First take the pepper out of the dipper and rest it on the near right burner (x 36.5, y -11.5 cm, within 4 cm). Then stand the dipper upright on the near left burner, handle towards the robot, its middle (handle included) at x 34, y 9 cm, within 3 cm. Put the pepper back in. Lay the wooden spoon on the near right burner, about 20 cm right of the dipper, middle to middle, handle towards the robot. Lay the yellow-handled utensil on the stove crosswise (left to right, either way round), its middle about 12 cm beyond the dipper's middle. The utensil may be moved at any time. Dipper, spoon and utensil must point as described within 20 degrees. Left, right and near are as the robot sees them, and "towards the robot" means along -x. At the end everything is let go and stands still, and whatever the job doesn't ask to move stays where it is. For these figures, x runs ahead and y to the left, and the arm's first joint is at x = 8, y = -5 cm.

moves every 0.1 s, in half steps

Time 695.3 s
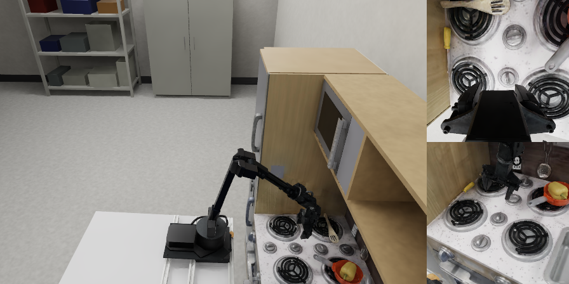C532 R579717447503597526495475597052

R513500482497492500500
R525506466493482499500
R550504448489468498500
R562506426484458499500
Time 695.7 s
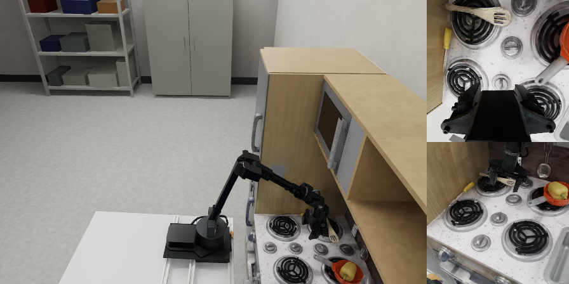C532 R586715442502598522478479595052

R575508412483456498500
R578510409483454498500
R577514407484454499500
R574516410484456499500
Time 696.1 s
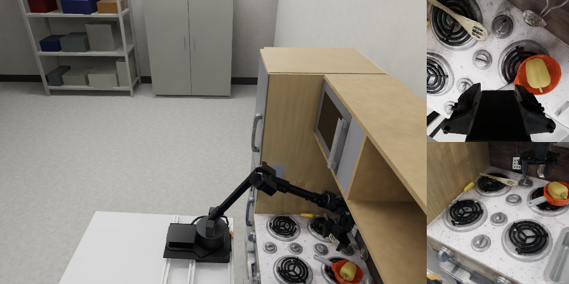C532 R602713427500599511446490583052

R562520421487462499500
R551524433489470501500
R530532452490478502500
R518538465492484500500
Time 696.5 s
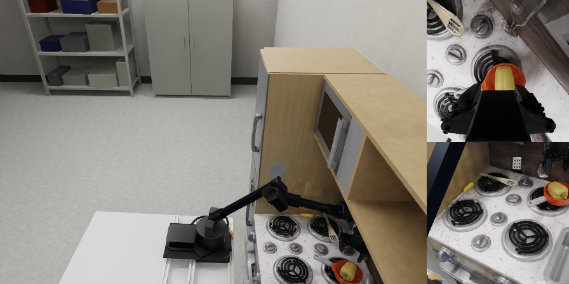C532 R612715417500600505430497572052

R507546493494482503500
R503548514494480503500
R499532507497488503500
R500512500497496500500
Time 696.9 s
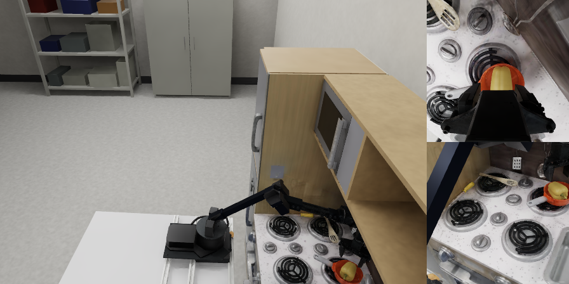C532 R613719416499600503426497568052

R500508500
R500510503
R501510501
R500510503
R500510503
R502510504
R500512503
R501510501
R502510504
R500510503
R500510503
R500510503
R502510504
R500528492
R498546479496498499500
R496562483
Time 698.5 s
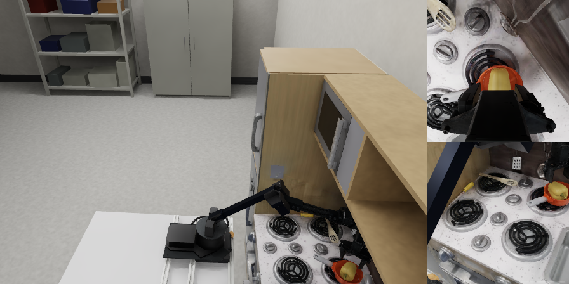C532 R613722416501600503426499568052

R494570486496496502500
R492566485
R489560485496498504500
R495536490497498503500
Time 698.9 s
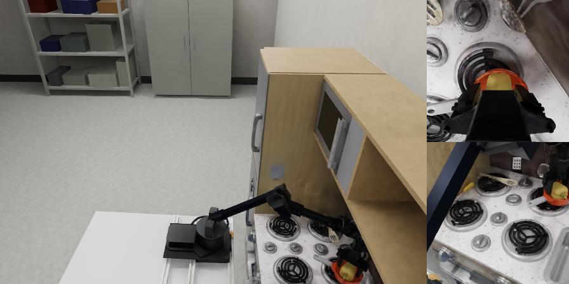C532 R613731415500600502426499567052

R498516496
R500508497
R498510496
R500508494
R498510496
R498510496
R498510496
R497512494
R500510494
R498510496
R498512496
R500510494
R498510496
R497510494
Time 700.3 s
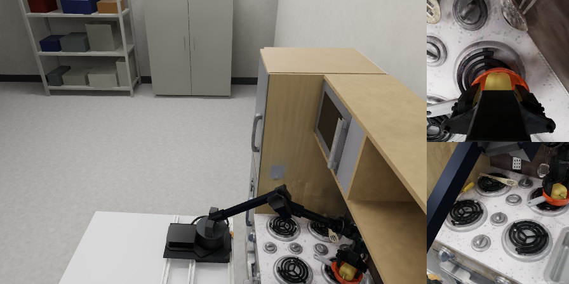C532 R613732415499600502426498567052

R500510494499498499481
R498510496500498500481
R500508494499498499490
R500508494497498500492
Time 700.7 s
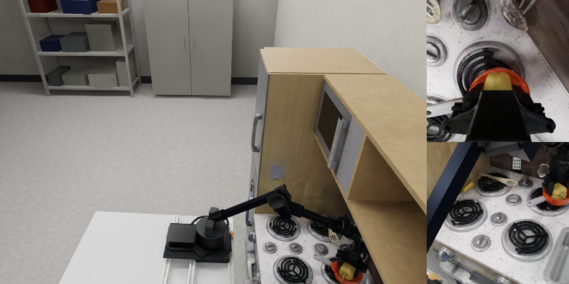C532 R613732415500600502426498567042

R500508494497498500492
R498510496499498499492
R498510496
R501508496
R501510496
R500510494
R500508494
R501508496
R500510494
R500508497
R500508494
R498510496
R503478494499506499490
R505448494498514496490
R484436496498520496490
R469426499497524494490
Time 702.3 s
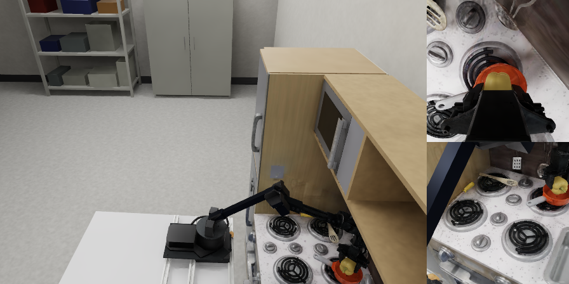C532 R611724416500600502433499574041

R435444503498526496490
R414464505500526497490
R421478504500524497490
R436486501498520496490
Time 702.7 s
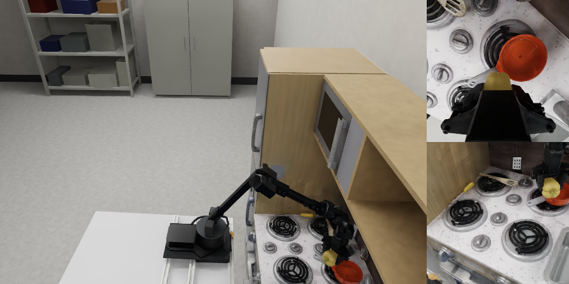C532 R596718418500600502447498585041

R456496501498512496490
R470500497498508496490
R477502495498510496490
R474504495499510499490
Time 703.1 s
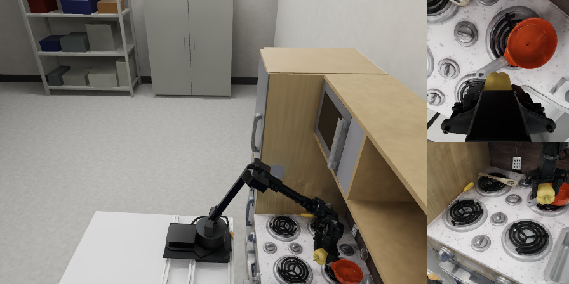C532 R589718419500600501452499588041

R450506501500516497490
R427510506500522497490
R415516509500526497490
R417520508500528497490
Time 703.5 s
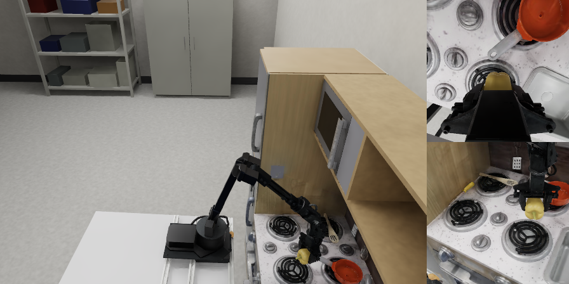C532 R575721421500600501466499594041

R439536504500522500490
R465550500501516501490
R482552499501514501490
R490550499501510501490
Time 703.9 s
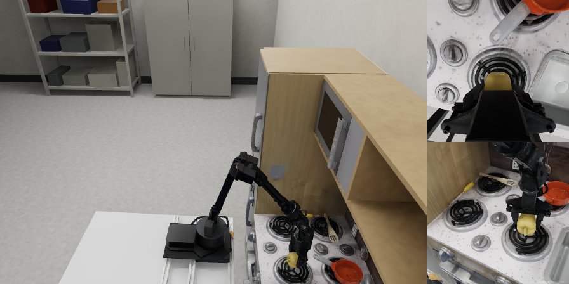C532 R570727422501600501476499597041

R494546503
R493542507500500503490
R493524502
R497510497499500501490
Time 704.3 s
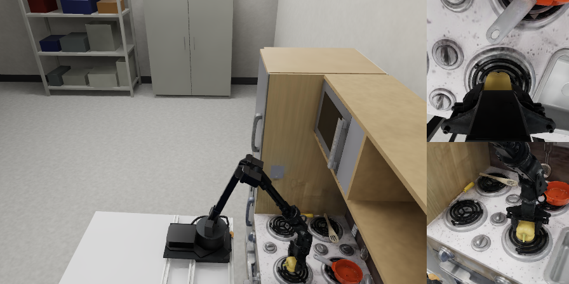C532 R569732422500600502478498598041

R499506499
R499506499
R499506499
R499506499
R499506499
R499506499
R499506499
R497506500
R497506500
R499506499
R499506499
R497506500
R499506499
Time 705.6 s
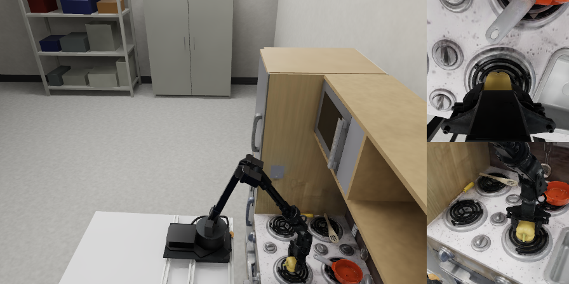C532 R569732422500600502479498598041

R499506499499498499514
R499504499499498499511
R499504499500498500508
R499504499
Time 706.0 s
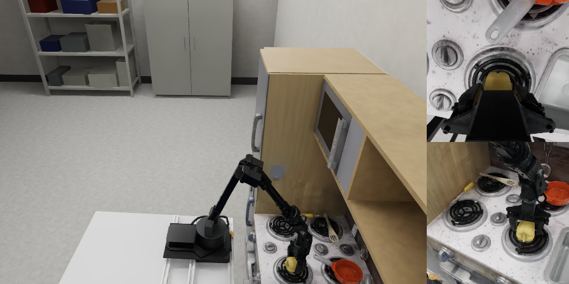C532 R569732422500600502479498598051

R499504499
R499504499
R501488499499504499500
R506470497497510497500
R517444499497524497500
R531422499498536496500
